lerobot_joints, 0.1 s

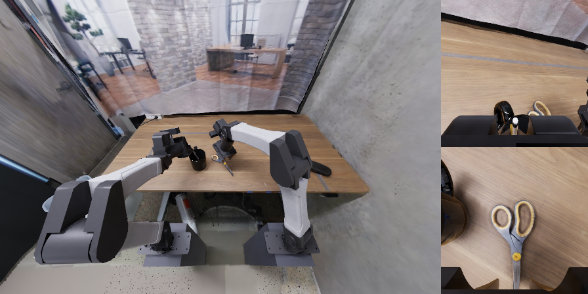R joints 34 120 99 -51 1 3, 364 -6 72, 28 16 -95, 51 -86 0, 43. L joints 1 79 41 10 21 -11, 386 186 132, 83 -35 -43, -22 -92 33, 8. Camera -61 22 634, 69 1 -73, 0 -100 -1
{"right_j1.pos": 34.1, "right_j2.pos": 119.8, "right_j3.pos": 99.2, "right_j4.pos": -50.6, "right_j5.pos": 1.5, "right_j6.pos": 3.4, "right_grip.pos": 58, "left_j1.pos": 1.1, "left_j2.pos": 79.2, "left_j3.pos": 41.5, "left_j4.pos": 10.4, "left_j5.pos": 21.5, "left_j6.pos": -10.9, "left_grip.pos": 10}

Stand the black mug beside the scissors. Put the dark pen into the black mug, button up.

{"right_j1.pos": 34.2, "right_j2.pos": 119.5, "right_j3.pos": 99.3, "right_j4.pos": -50.5, "right_j5.pos": 1.6, "right_j6.pos": 3.5, "right_grip.pos": 58, "left_j1.pos": 1.1, "left_j2.pos": 79.2, "left_j3.pos": 41.5, "left_j4.pos": 10.4, "left_j5.pos": 21.5, "left_j6.pos": -10.9, "left_grip.pos": 48}
